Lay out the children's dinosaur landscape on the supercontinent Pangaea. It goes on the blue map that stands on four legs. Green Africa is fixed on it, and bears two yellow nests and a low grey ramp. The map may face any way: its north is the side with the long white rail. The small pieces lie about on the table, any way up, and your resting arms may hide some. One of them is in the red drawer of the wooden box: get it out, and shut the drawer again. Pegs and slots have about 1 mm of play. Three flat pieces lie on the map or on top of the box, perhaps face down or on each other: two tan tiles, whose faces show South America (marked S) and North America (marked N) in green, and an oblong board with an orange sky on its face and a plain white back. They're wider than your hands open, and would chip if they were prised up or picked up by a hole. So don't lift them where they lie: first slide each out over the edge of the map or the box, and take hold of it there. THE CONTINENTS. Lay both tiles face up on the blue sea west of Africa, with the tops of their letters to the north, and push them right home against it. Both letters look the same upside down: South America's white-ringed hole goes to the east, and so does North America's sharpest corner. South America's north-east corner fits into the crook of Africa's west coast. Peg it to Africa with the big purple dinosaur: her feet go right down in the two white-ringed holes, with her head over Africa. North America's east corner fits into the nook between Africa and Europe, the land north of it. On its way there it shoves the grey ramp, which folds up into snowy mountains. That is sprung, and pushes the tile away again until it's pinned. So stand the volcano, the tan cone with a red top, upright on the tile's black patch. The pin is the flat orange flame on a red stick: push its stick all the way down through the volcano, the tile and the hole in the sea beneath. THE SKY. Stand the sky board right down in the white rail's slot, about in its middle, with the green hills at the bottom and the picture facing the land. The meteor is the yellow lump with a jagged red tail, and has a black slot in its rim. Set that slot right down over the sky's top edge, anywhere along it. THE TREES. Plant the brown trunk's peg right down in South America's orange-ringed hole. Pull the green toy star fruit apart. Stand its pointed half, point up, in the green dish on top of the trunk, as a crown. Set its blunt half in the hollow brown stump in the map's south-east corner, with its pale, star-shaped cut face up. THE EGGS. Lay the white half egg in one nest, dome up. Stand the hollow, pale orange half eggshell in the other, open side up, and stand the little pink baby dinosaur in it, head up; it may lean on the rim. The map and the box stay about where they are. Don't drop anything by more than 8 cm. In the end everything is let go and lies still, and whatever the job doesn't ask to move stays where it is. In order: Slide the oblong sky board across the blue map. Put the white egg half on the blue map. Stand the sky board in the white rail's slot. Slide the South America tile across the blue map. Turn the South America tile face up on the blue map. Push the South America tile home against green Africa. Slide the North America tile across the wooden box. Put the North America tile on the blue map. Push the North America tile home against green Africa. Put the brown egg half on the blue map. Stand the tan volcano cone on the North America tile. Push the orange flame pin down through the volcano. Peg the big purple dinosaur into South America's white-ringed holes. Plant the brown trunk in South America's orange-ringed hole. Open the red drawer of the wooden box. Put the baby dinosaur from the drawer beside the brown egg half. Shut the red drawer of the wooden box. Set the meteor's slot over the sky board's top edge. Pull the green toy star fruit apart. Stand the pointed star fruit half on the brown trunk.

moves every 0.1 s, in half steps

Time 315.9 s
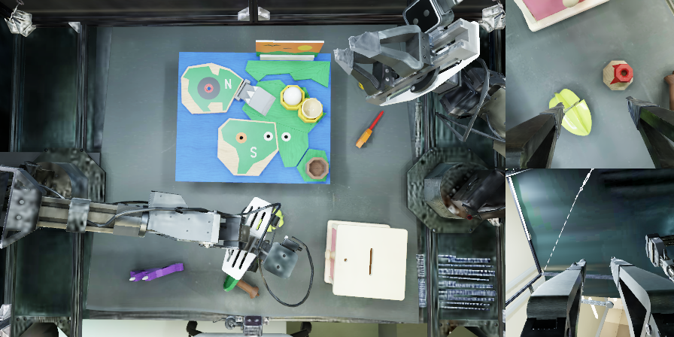C587 R523597289408465517463592486022 L506689218547585475458497409058

L472530446506506500500
L484522463504504501500
L495526474
L502530482
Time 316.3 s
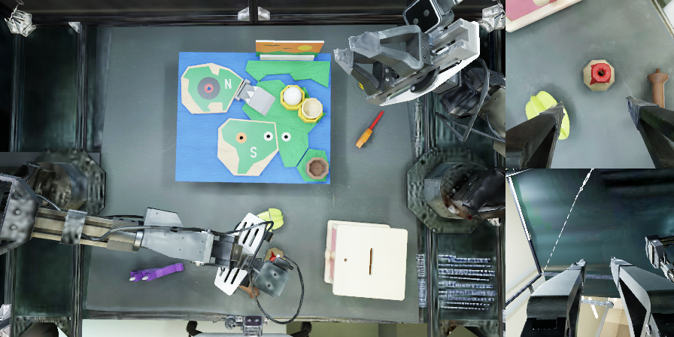C587 R523597289408465517463592486022 L503691212547585475457498410058

L503538483
L500544483503504503500
L500542483504504504500
L500542486504504504500
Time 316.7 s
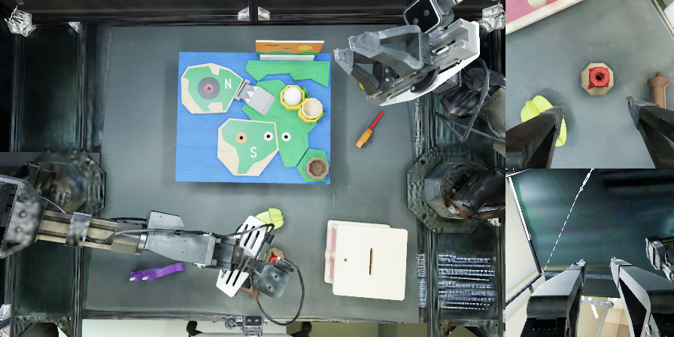C587 R523597289408465517463592486022 L504693211547585475456498410058

L502540484504504504500
L503540486
L500534486
L502528487
